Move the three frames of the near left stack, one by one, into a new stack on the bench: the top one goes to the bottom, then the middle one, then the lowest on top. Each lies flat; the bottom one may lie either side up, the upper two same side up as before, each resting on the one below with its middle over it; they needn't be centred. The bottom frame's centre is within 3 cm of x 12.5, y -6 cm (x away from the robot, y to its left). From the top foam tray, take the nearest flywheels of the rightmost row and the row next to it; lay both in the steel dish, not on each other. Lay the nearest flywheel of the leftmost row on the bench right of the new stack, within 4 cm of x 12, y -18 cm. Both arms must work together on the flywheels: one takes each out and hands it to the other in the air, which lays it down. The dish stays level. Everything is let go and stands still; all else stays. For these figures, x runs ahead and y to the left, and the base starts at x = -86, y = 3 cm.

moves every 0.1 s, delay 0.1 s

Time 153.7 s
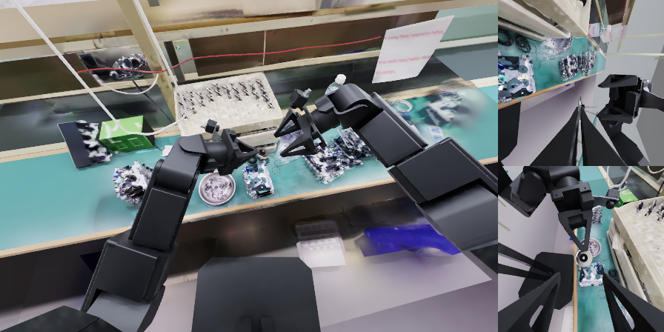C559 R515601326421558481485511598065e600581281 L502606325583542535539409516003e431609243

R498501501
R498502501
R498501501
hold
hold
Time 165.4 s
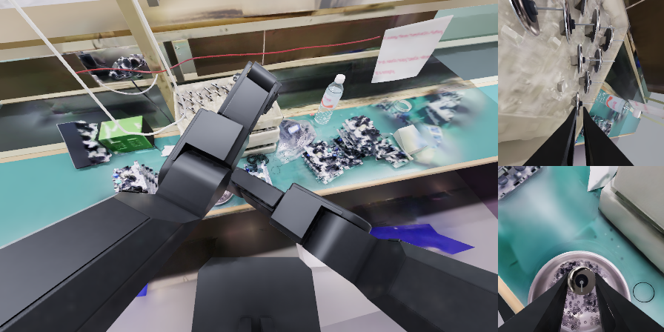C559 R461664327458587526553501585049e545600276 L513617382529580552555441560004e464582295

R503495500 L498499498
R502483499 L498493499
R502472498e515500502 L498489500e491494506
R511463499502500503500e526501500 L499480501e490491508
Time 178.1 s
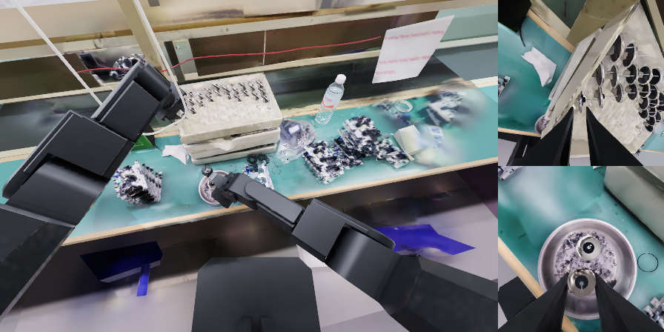C559 R470664320458587527554500584039e556604270 L441617368514594532562466571018e409574288

R505500503 L498498501
R504500503 L498498501
R502499503 L498498501
R501499502 L498499501
L498500500
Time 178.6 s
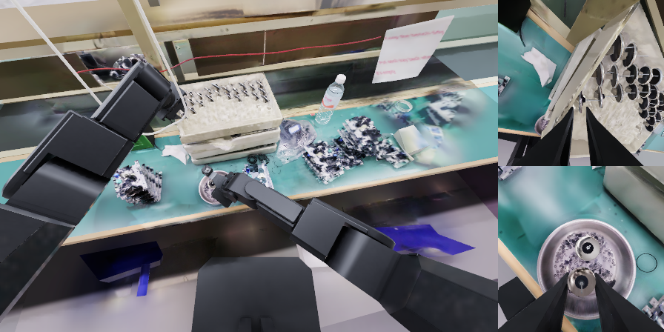C559 R470664320458587527554500584039e556604270 L441617368514594532563466570018e409574288

L498500500
hold
R501499501500501500514 L499500500500500500482
R501499500500501500514 L499500500500500500482
R500499500500500500511 L501498500500500500494
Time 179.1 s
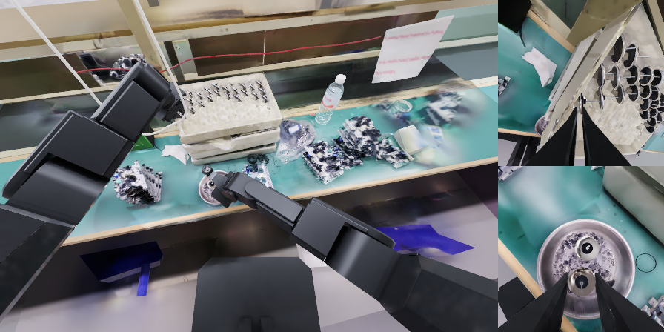C559 R470664320458587527554500584045e556604270 L441617368514594532562467571005e409574288

L502499500
L501500499
hold
R501496500 L500497500
R501493500 L501494500
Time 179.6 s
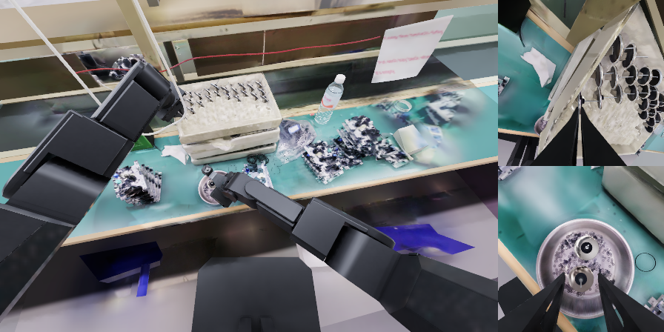C559 R470664320458587526554500584051e557604270 L441617368514594532562467571003e409574288

R503481499 L501489501
R504472499 L503484502
R512464501 L502477502
R520462503 L500469503502502500498
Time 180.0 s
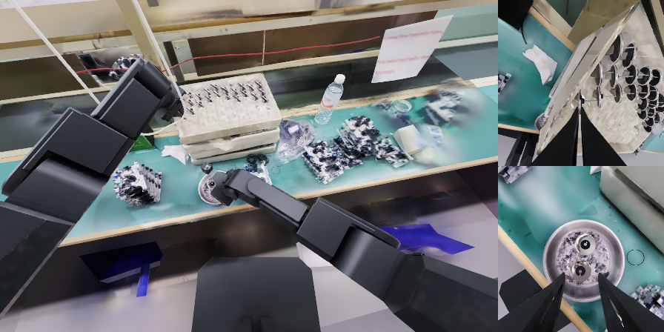C559 R472657319460588525553500585051e560603270 L441616367514594530561468573003e408572288

R537464508 L498460499504506501498
R546468510501500502500 L496457495505509503498
R549470512502495504500 L493457486507514505498
R548470513503491505500 L492457480508519505498e465476485
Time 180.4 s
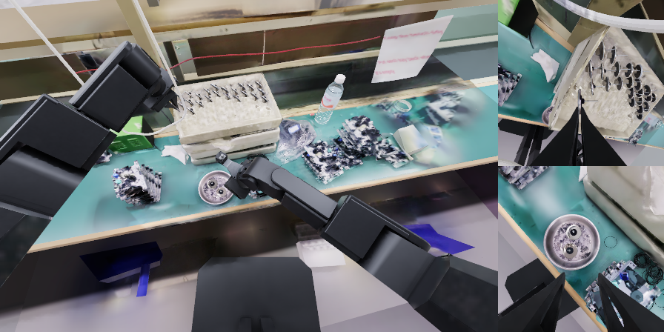C559 R485646320457587523551502586051e574601269 L439604365514594530566468568003e402565288

R547470515505487507500 L494461471509521505498
R544470513505484509500 L495465467510520506498
R546473511504482508500 L504476455510520505498
R546475512504482509500 L509487446510518504498
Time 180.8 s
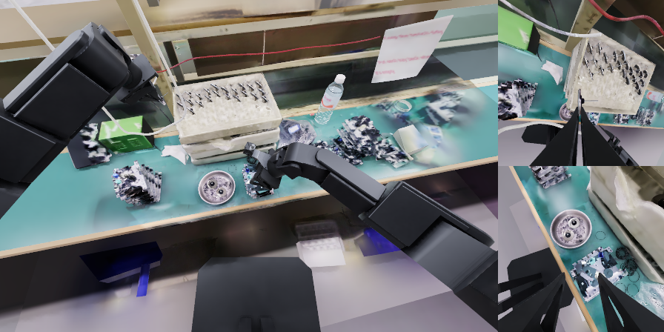C559 R502635322442580513529505596051e593592272 L435590356515591538582467547003e389558280

R543475514504483508500 L516497439510517502498
R542477514503483507500 L519493442511516500498
R528469512503482508500 L529496450508514494498
R518463512502483508500 L537502457504512489498
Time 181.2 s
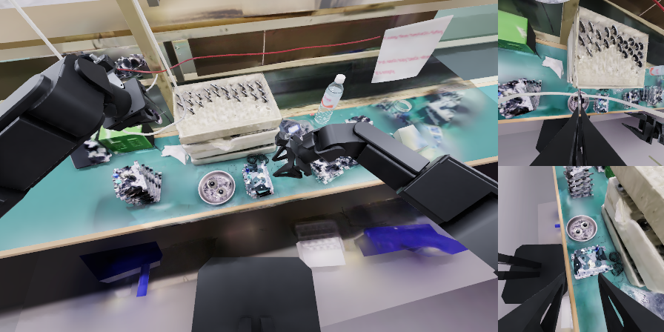C559 R517622325428569495495502600051e605577279 L440589334522586546590464524003e381563264

R504456509502482508500 L545510465500510482498
R497455508502482508500 L553513471498510478498
R491464506502485507500 L555514475497508477498
R485472504502488506500 L552513476497508477498
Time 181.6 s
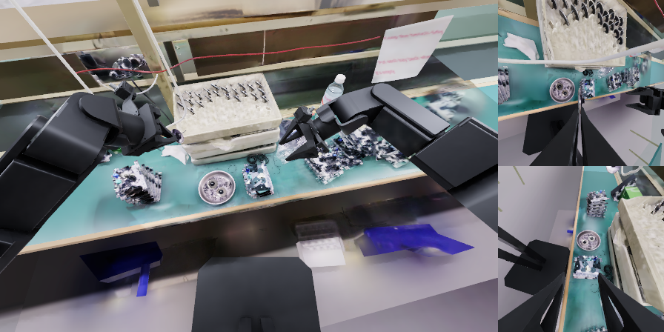C559 R519607327424562480473497596051e606569287 L454594324544579542583446516003e385575255

R483486498500492504500 L551512481497507479498
R486495499500496502500 L547514486496506481498
R492501499e498492507 L549511495496506482498
R494502499e500489507 L544514501495503485498
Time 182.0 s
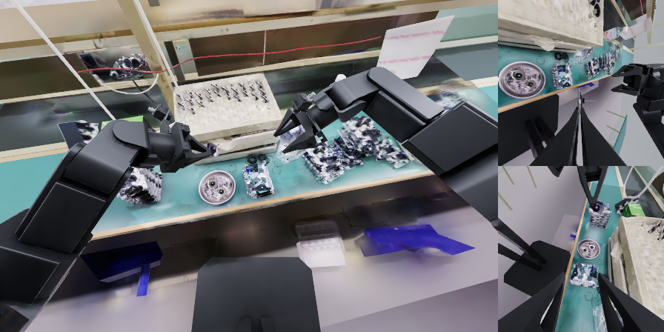C559 R515601327423558474464495593051e603566292 L475598318569564534566425509003e396590249

L546513504496504485498
L548514502496505485498
L545516501495504487498e539522499
Re504490503 L542515500495504488498e538519499
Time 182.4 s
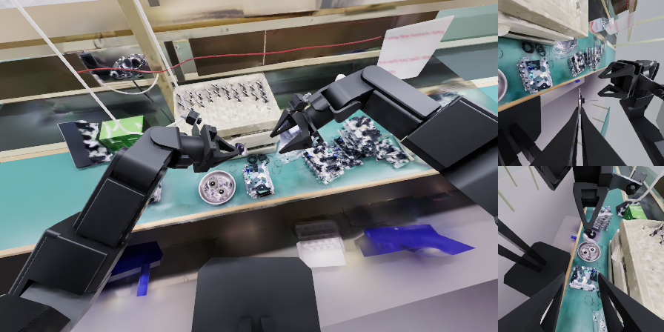C559 R513601327423557472463495593051e602564294 L492601321582550529550414507003e409599249

Re505488504 L531511500496503491498
R503499499 L519509499496502495498
R499498500 L510505497498501498498
R498498500 L507501497
